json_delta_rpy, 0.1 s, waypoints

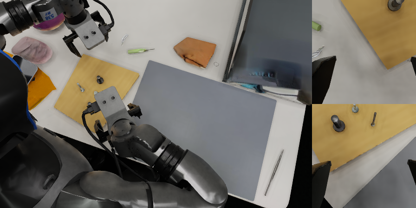R 169 -24 79, 30 53 -80, 85 -52 -3, 80. L 302 130 81, -11 -25 -96, -90 43 -1, 79. Camera 70 -200 749, 25 14 -96, 50 -87 0

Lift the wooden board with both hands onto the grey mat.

{"right": {"position": {"x": -10.6, "y": 9.9, "z": -0.7}, "rotation": {"roll": -0.2, "pitch": 0.6, "yaw": 0.8}, "grip": 0.99}, "left": {"position": {"x": -6.8, "y": 6.1, "z": -0.9}, "rotation": {"roll": -0.4, "pitch": 0.7, "yaw": -3.9}, "grip": 0.98}}
